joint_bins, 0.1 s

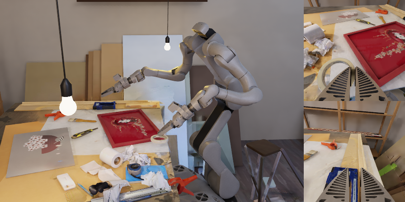R joints -64 -26 20 -110 30 -42 -8, 593 -525 102, 84 -26 -47, -26 -96 7, 33. L joints 90 27 -22 -147 -17 61 -27, 400 240 80, 65 -32 -69, -44 -90 0, 11. Camera 982 1685 855, -32 -88 -34, -94 34 0

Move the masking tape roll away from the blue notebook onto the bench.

128 128 128 128 128 128 128 73 130 128 132 130 130 124 131 10
